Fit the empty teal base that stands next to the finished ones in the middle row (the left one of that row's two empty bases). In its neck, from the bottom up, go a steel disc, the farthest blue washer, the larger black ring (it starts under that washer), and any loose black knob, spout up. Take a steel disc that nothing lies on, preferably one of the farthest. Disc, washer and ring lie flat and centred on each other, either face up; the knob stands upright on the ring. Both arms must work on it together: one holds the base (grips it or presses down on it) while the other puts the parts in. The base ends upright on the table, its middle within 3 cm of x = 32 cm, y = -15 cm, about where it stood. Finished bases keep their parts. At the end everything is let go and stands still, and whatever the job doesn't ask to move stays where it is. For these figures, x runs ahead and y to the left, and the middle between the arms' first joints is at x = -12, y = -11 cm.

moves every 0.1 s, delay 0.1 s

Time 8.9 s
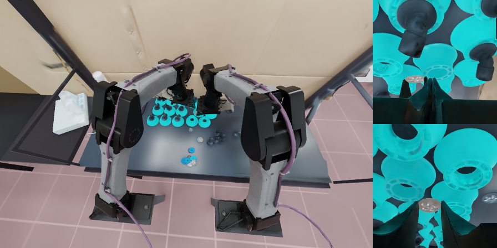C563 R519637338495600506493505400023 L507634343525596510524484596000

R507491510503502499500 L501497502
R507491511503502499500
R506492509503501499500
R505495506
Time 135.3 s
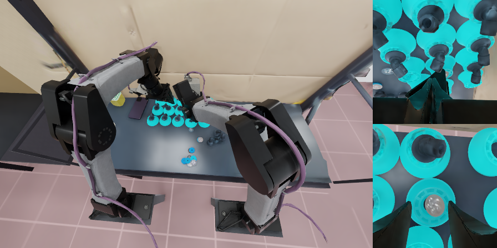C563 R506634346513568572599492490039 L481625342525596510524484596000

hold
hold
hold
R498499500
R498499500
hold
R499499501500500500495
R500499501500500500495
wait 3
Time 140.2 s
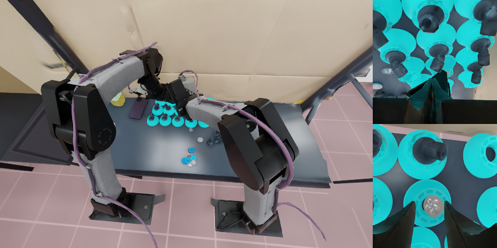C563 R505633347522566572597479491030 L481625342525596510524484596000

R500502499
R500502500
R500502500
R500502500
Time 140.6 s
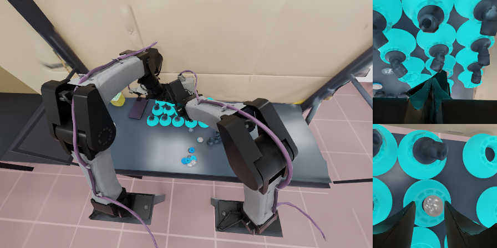C563 R505633347522566572597478491030 L481625342525596510524484596000

R501502499
R500502499
R500502499
R500502499
R500502499
R500502499
R501502499
R501502499
R500502499
R500502499
R500502499
hold
R501502499
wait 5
R501502499
R503502499500500501504
R504501499
R505502498500500503500
R506502497499499504500
R508502496499499505500
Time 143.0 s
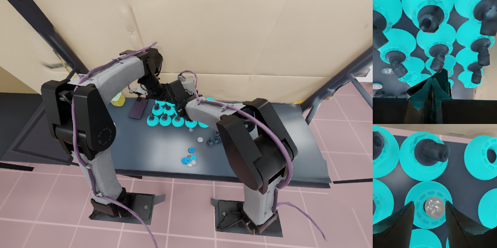C563 R505634347521565573597479490033 L481625342525596510524484596000

R510502495498500506500
R511502495498500507500
R511500496499500507500
R511499495499500508500
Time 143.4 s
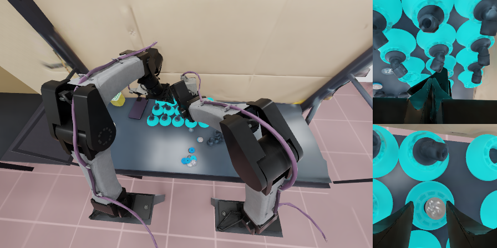C563 R506635347516566573599485491035 L481625342525596510524484596000

R512497495499501508500
R512498495498501507500
R512499495498501507500
R510499495499501506500
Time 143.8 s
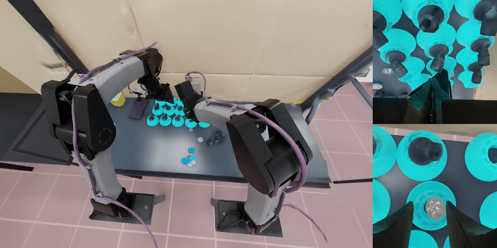C563 R507634347511567573599492492035 L481625342525596510524484596000

R510499495499502505500
R510500495499502504500
R509500495499502503500
R509500495498502502500
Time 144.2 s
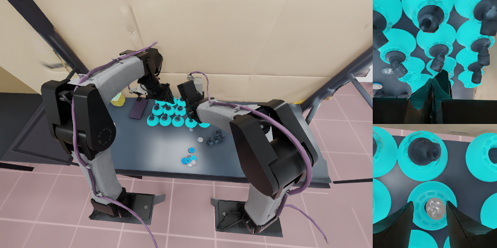C563 R507634347509567574600495493035 L481625342525596510524484596000

R509500495498502501500
R509500495
R509500495
R509500495
R509500495
R509500495
R509500495
R509500495
R509500495
R509500495
R509500495
R509500495
R509500495
R509500495
R509500495
R509500495
R509500495
R509500495498502501495
R509500495498502501495
R509500495498502501495
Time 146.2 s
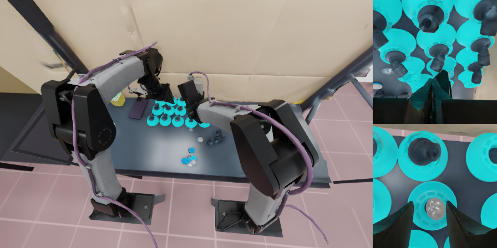C563 R507634347508567574600496493033 L481625342525596510524484596000

R510500495
R510500495
R510500495
R509500495498502501506
R510500495
R510500495
R510500495
R510500495
R510500495
R510500495
R510500495
R510500495
R510500495
R510500495
R510500495
R510500495
R509500495
R510500495
R510499495499502503514
R509499494499502505500
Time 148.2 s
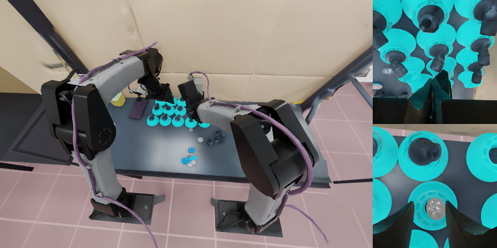C563 R507634347508567574600496493036 L481625342525596510524484596000

R511499494498502507496
R509499495499502508490
R506498496499501508494
R504499496499501508500
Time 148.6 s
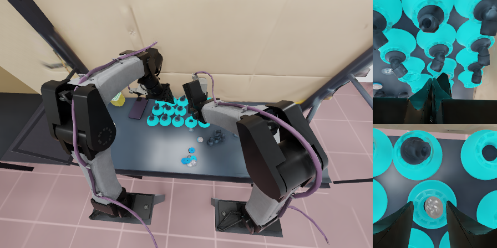C563 R510633347504567574600503491035 L481625342525596510524484596000

R505499496499500505500
R506499495499500503500
R508500495
R510500495
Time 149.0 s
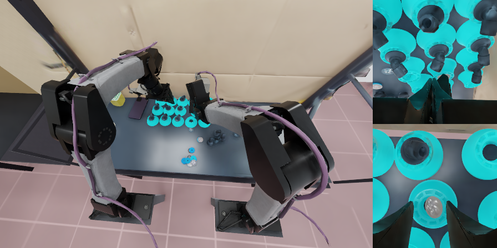C563 R510633347501568574599508492035 L481625342525596510524484596000

R511500495499501500492
R511500496499501500492
R509500496500501499491
R508500496500500498495
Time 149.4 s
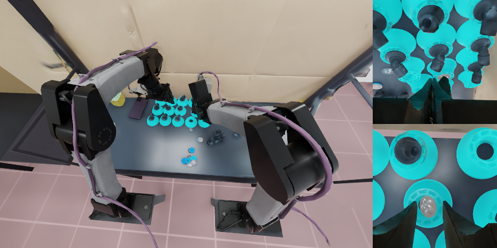C563 R512633347501568573599509491026 L481625342525596510524484596000

R509500496500500497493
R508500496499500496495
R508500496499500495493
R508500496499500494495
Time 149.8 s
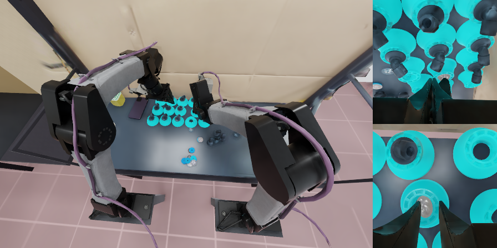C563 R513633346502568573599508491017 L481625342525596510524484596000

R507500496499500493493
R507500497499500493495
R506499497500500494500
R505499498500500494500
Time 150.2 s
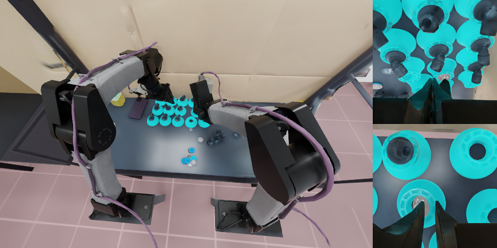C563 R514633346503568573599506491011 L481625342525596510524484596000

R506499497500500494500
R506499497500500494500
R506499497500501494500
R507500497499501494500
R507499497499501494500
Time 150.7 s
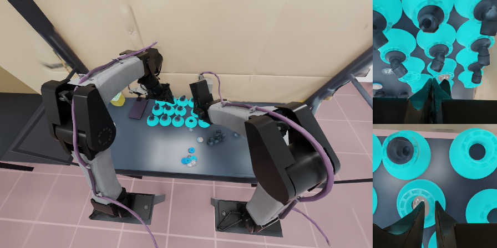C563 R514633346503568573599505491011 L481625342525596510524484596000

R506499498500501495500
R506499498500501495500
R506499498500501495500
R506499498500501495500
R505499499500500496500
R505499499500500496500
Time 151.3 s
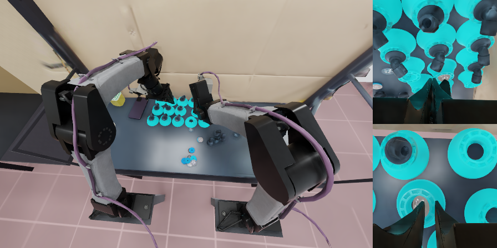C563 R514633346504568574599504490011 L481625342525596510524484596000

R504499498500500496500
R503499498500500496500
R504499499500500497500
R504499499
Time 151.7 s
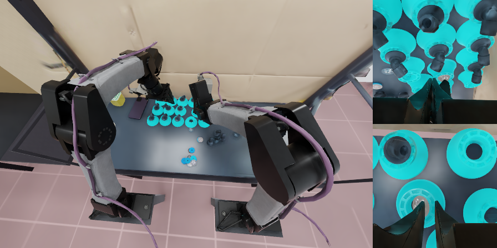C563 R514633346505568574600503491010 L481625342525596510524484596000

R503499499
R502499499
R502499499
R502499499
R503499499
R502499499
R502499499
R502499499
R502499499
R502499499
R502499499
R502499499
R502499499
R502499499
R502499499
R503499499
R503499499
R502499499
R502499499
R502499499
R502499499
R502499499
R502499499
R502499499500500498490
R502499499500500498490
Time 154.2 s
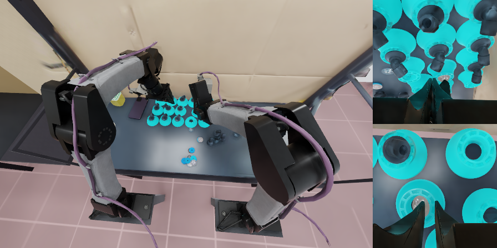C563 R514633346505568574600502491004 L481625342525596510524484596000

R503499499
R502499499
R502499499
R502499499
R502499499
R502499499
R502499499
R502499499
R502499499
R502499499
R502499499
R502497501
R501494503501500499498
R498493504
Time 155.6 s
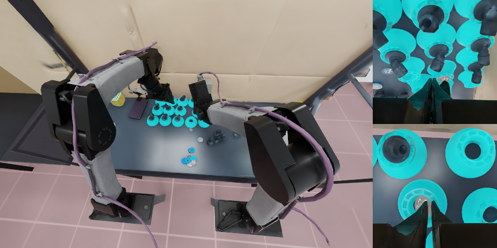C563 R515633346506568573600501491004 L481625342525596510524484596000

R494492504
R492491504
R492491505
R490490504
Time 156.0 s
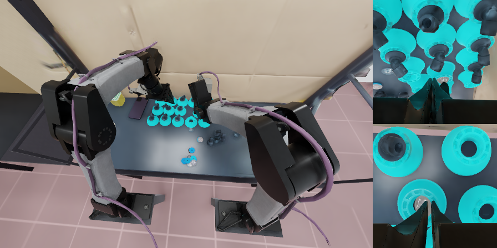C563 R515633345509569572599499490004 L481625342525596510524484596000

R488489504
R488487505502499503498
R487485505502499503498
R487482506502499504498
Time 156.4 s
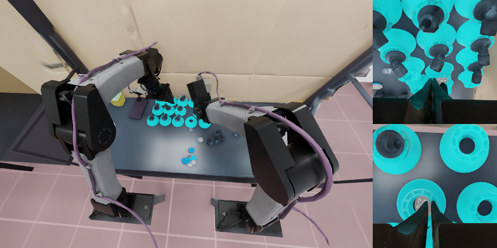C563 R516633344510570571599496489003 L481625342525596510524484596000

R487478507503499504498
R487474509505499505498
R486469511506499506498
R486466512507499506498
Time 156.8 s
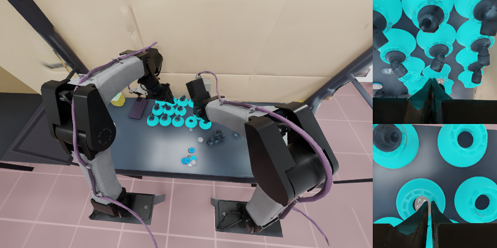C563 R516634343512573568599494490003 L481625342525596510524484596000

R485462513508499507498
R485461514509499507498
R484460515510499507498
R484460517510499508498
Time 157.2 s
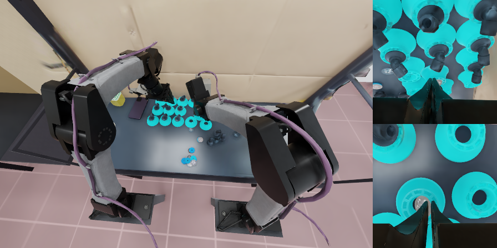C563 R516634342513574566599492490003 L481625342525596510524484596000

R483460517511499508498
R484461517511499508498
R484462517511499508498
R484462516511499508498
